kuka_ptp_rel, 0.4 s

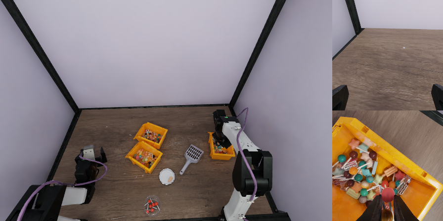R joints -4 105 84 -60 22 55, 366 -390 106, 9 -39 -92, -87 -47 11, 12. L joints -4 89 13 62 -15 -2, 361 330 97, 95 20 -23, 20 -98 -5, 87. Camera -55 -30 873, 66 -5 -75, -5 -100 1

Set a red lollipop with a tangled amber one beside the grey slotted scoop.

R: PTP_REL {A1 0.19, A2 0.18, A3 0.25, A4 -0.16, A5 0.31, A6 0.28}
R: GRIP(8.7)
L: GRIP(87.6)
